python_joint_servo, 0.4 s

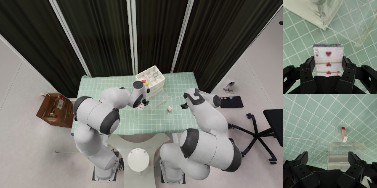R joints -5 -19 -16 -159 43 151 42, 413 -355 202, 40 29 -87, -58 81 0, 85. L joints -32 7 2 -142 -3 156 -48, 441 -4 123, 10 -8 -99, -42 -91 3, 55. Camera -153 -15 1265, 51 1 -86, 3 -100 0
right.servo_j([-0.094, -0.336, -0.281, -2.782, 0.745, 2.633, 0.736])
right.gripper.move(0.085)
left.servo_j([-0.562, 0.121, 0.039, -2.476, -0.045, 2.723, -0.834])
left.gripper.move(0.055)

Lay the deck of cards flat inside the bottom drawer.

left.servo_j([-0.591, 0.122, 0.015, -2.444, 0.085, 2.689, -0.697])
left.gripper.move(0.015)
